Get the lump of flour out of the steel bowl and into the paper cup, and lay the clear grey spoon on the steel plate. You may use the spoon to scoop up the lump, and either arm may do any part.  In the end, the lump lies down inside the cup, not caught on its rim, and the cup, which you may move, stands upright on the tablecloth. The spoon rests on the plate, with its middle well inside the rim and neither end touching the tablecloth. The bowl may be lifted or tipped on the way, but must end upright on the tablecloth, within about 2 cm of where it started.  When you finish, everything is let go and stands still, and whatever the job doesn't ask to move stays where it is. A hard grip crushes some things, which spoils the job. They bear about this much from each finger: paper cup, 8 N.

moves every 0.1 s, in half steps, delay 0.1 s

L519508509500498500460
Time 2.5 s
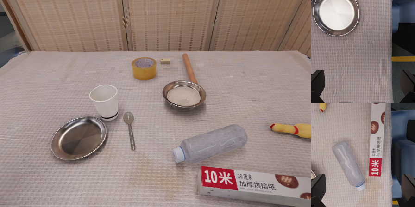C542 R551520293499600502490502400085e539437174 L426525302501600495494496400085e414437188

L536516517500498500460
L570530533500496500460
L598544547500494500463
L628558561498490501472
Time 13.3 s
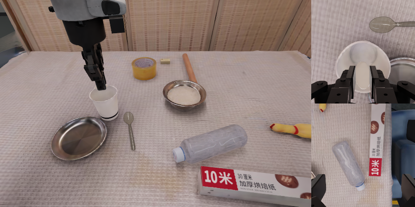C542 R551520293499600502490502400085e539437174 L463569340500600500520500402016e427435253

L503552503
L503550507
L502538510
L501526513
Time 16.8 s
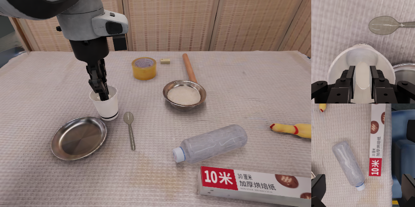C542 R551520293499600502490502400085e539437174 L463577340500600500520500402020e428438259

hold
hold
hold
hold
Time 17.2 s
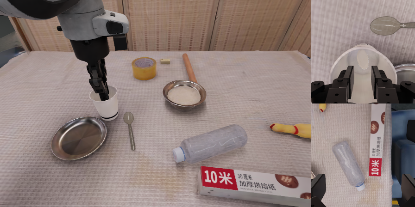C542 R551520293499600502490502400085e539437174 L463577341500600500520500402021e428438259

L500498496
L500498496
L500498496
L500498496
L500498496
L500498496
L501498497
hold
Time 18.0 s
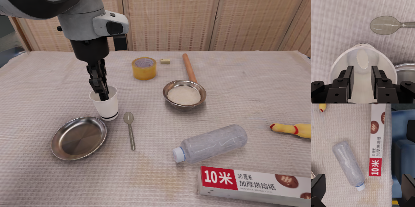C542 R551520293499600502490502400085e539437174 L463577340500600500520500402021e428438259

hold
L501478497
L501460497
L508436492502528499514
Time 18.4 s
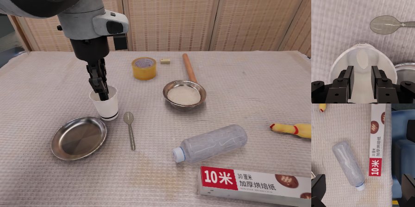C542 R551520293499600502490502400085e539437174 L463576341500600499521499402021e428438259

L512418486502556499514
L528420469501582497511
L541428452501596497500
L550452440501602497500
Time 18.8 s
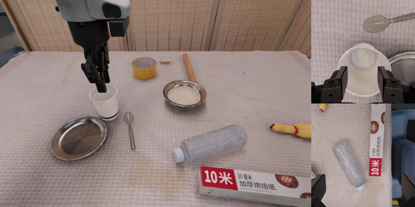C542 R551520293499600502490502400085e539437174 L466567340499600500495500400035e428436254

L553472430499606498500
L551494426499606498500
L549510425499608498500
L542530435501608497500
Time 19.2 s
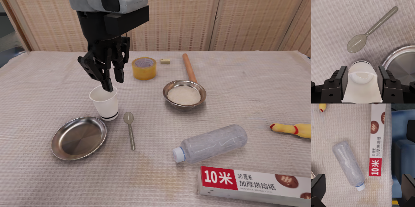C542 R551520293499600502490502400085e539437174 L475563333499600499446499416035e429434248

L535546444501608497500
L525562461503604497500
L518576475505604496500
L510576487505574496500
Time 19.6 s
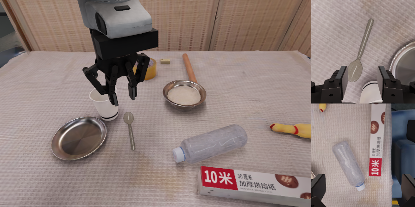C542 R551520293499600502490502400085e539437174 L480569325499600498412498453035e430434249

L506570493503546497500
L504546498504526498500
L502526504506516498500
L500510506506512498500
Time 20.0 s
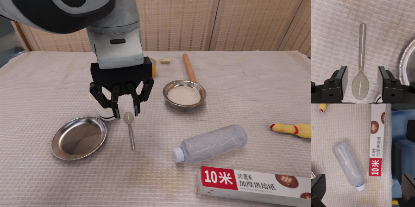C542 R551520293499600502490502400085e539437174 L481578323499600497404498473035e432437254

L500502506507510497500
L500500506506510498500
L500502506506508498500
L500502506506508498500
L500502506506508498500
L500502506506508498500
L500502506506508498500
L500502506506508498500
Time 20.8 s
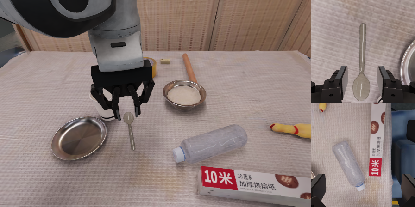C542 R551520293499600502490502400085e539437174 L481579323499600498403498475035e432437255

L497502503506506498500
L496504500
L495504498
L495502498
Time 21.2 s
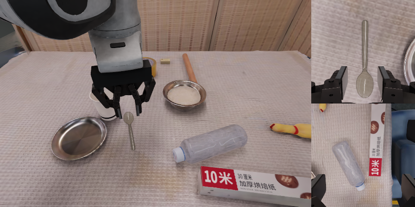C542 R551520293499600502490502400085e539437174 L482579324500600500403500477035e432437255

L495502498
L495502498
L494514496
L494528496
L494546496
L496560495
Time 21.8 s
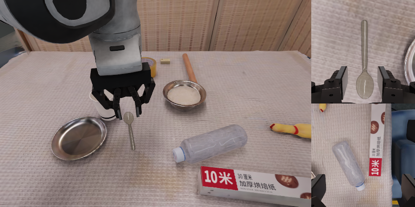C542 R551520293499600502490502400085e539437174 L482580324500600500402500479035e432437256

L498564496
L500564496
L503552497498494501500
L506540500500494500500
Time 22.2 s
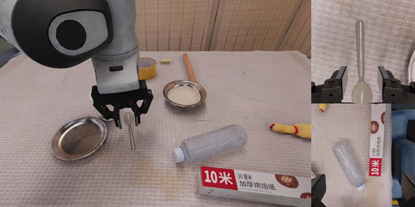C542 R551520293499600502490502400085e539437174 L480589323500600500402500480035e433441262

L508530503500494500500
L507526506502494499500
L507516506502494499500
L507506506
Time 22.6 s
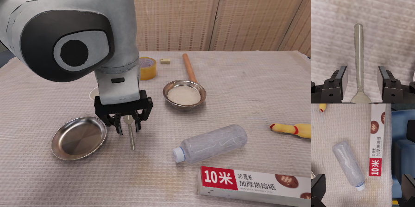C542 R551520293499600502490502400085e539437174 L480593322500600499402500480035e434443266

L507502506
L505498507
L504500505
L504500505
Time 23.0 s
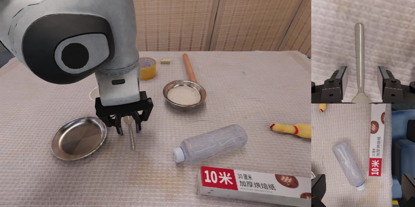C542 R551520293499600502490502400085e539437174 L481594323501600500402501480035e434443266

L503500503
L503500503
L503500503
L503500503
L503500503
L503500503
L503500503
hold
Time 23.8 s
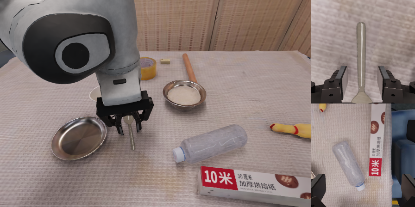C542 R551520293499600502490502400085e539437174 L481594323501600500403501478035e434443266

hold
hold
hold
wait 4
L500500500500500500465
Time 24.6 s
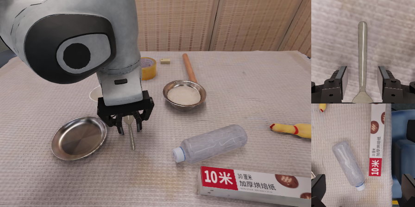C542 R551520293499600502490502400085e539437174 L481594323500600500403500477035e435444266

L500500500500500500465
L500498500500500500468
L500498500500500500478
L500498500500500500487
